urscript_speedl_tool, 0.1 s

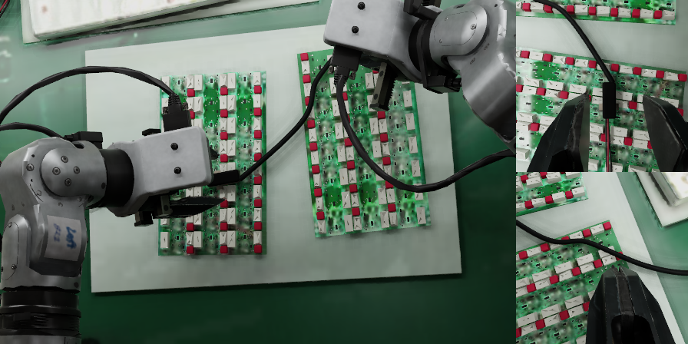R -86 829 206, -66 74 16, 25 1 97, 0. L -223 821 94, 56 82 8, 15 -1 -99, 37. Camera 873, -21 97 12, 98 21 0

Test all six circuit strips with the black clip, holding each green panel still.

speedl(in_tool([0.000, 0.000, 0.000, 0.00, 0.00, 0.00]), a=5) # right
rq_move(255) # right
speedl(in_tool([-0.009, -0.008, 0.013, 0.00, 0.00, 0.00]), a=5) # left
rq_move(142) # left
